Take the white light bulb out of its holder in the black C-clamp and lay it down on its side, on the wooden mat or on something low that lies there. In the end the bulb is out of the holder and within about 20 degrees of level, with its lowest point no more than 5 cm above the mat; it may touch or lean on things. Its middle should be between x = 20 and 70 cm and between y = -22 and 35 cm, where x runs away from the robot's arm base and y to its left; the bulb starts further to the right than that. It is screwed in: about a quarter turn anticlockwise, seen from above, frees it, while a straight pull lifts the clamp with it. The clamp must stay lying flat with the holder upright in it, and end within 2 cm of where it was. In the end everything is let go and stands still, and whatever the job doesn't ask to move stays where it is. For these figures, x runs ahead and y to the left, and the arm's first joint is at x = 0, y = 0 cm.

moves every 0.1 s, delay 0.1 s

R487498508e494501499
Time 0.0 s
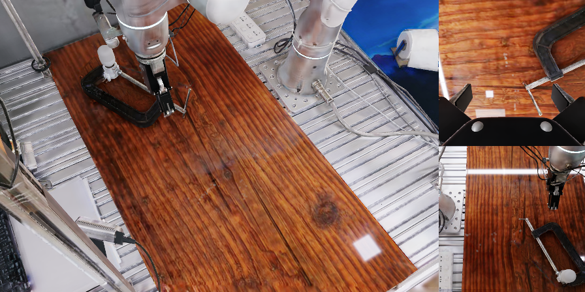C561 R464714403500600499546500411096e553561458

R453494531499502500500e480505496
R412490566499505500500e461510495
R385489606500509500500e445516499
R419493581500509501500e460513501
R427494594500510501500e461515507
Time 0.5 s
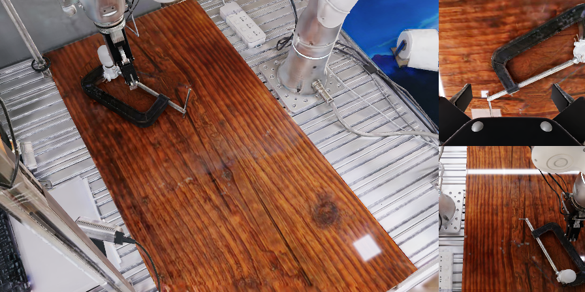C561 R436711428501600499544499410096e542564457

R437495600500504500500e461516511
R442494598501507501500e465515512
R470497558501506501500e482509507
R490500516
R498500499
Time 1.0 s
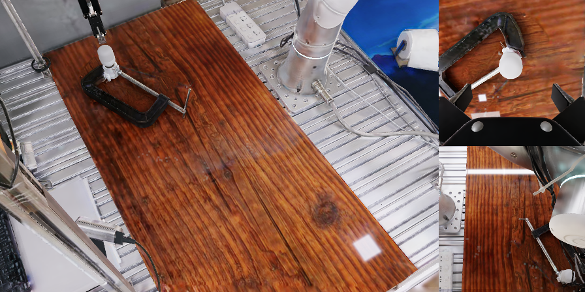C561 R415709462500600500538500407096e529570461

hold
hold
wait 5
R499524499e490505497
R499566498e471517493
R509583500e464522492
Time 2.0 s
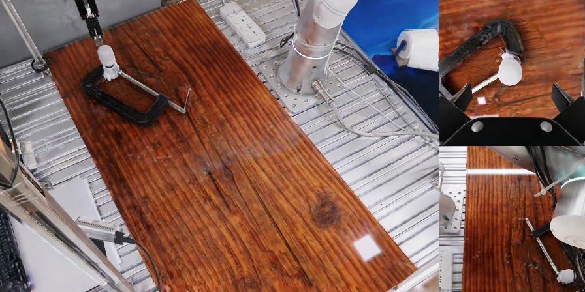C561 R411712461497600499538500408096e527571460

R519561503501500495500e476515494
R513525502501500497500
R500502500
hold
R500499502
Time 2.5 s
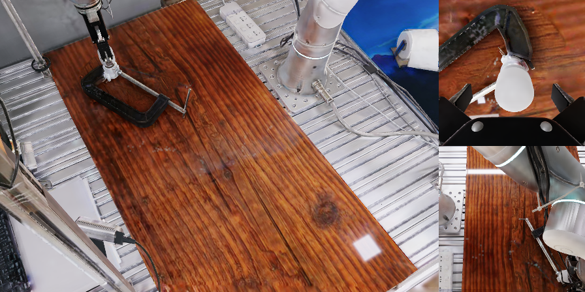C561 R415731461500600500539500408096e519576458

R500499502
hold
hold
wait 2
R500500500500500500460
R500500500500500500460
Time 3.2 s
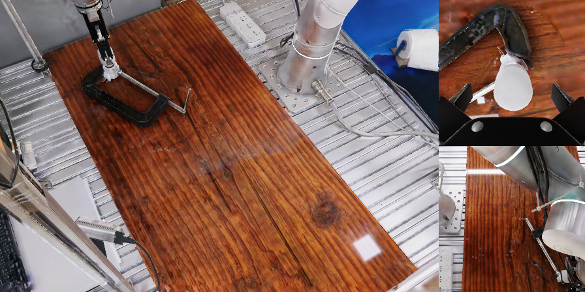C561 R415731461500600500539500408095e519576458

R500500500500500500460
R500500500500500500460
R500500500500500500469
R500500500500500500475
R500500500500500500485
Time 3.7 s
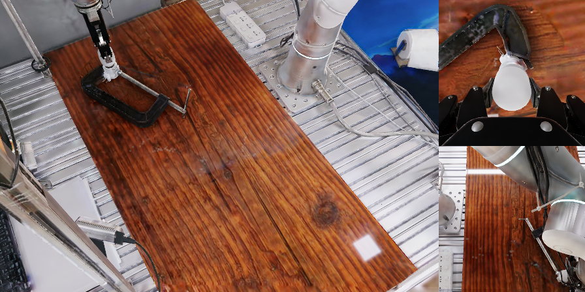C561 R415731461500600500539500408046e519576459

R500500500500500500485
R500500500500500500485
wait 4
R500499500500492500490
R500497500500484500490
R500498500500465500490
R500498500500449500490
R499499499499445500490
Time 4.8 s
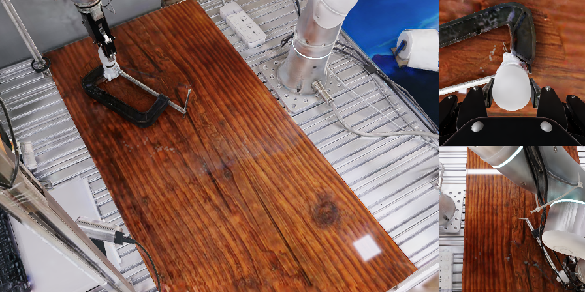C561 R415730462500600501571500430046e519576461

R499499498499446500490
R499499498499446500490
R498499497499445500490
R499497497499461500490
R499496497499477500490
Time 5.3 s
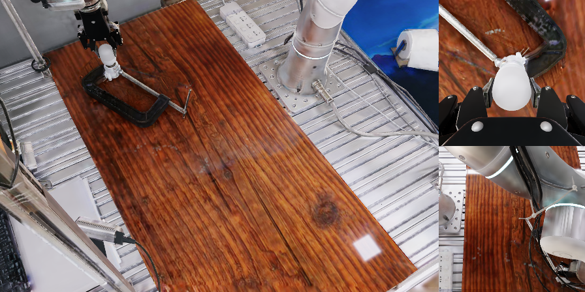C561 R415730462500600501598500520046e520576468

R499491497499488500490
R499486497499496500490
R499483497
R498483498
R498483498
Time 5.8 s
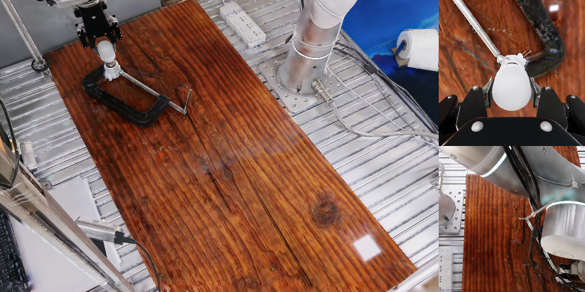C561 R415725461501600500594499535046e522574471

R498482500
R498481500
R497481500
R497482500
R497488500
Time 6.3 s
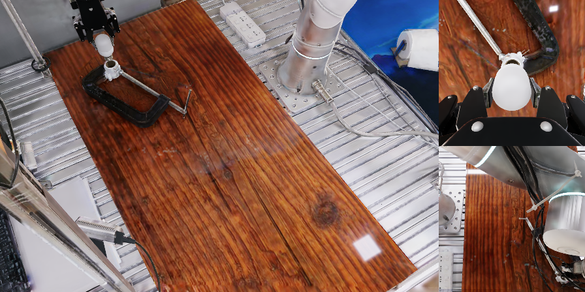C561 R415718461501600500594499535046e525573471

R497494500
R499498500
hold
hold
R503502480499498500490e499500496
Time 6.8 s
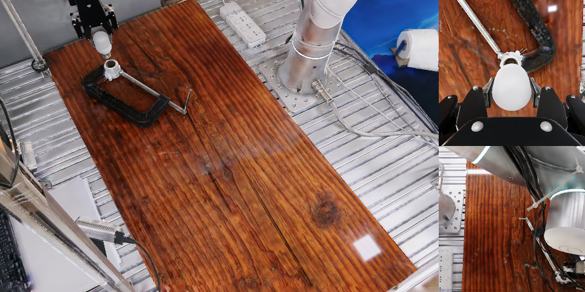C561 R415716461500600500594500535046e526572470

R513510428496494499490e497500487
R535520359493488498490e495501474
R532517385495489498490e496501479
R561521359493485496490e497501473
R593524333491485495490e499501465
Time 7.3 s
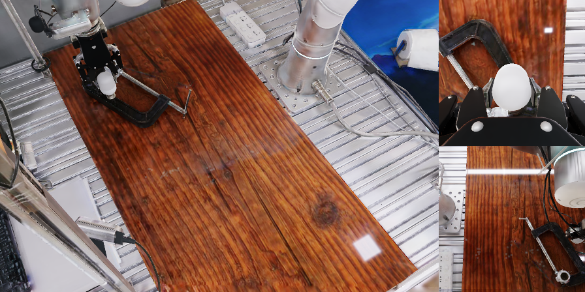C561 R423721422501600492590502544046e525572463

R582520369494486495490e499501472
R609518372495483493490e501501470
R621516381494487493490e503501469
R599512412496487495490e503501476
R594510435497488495490e504501479
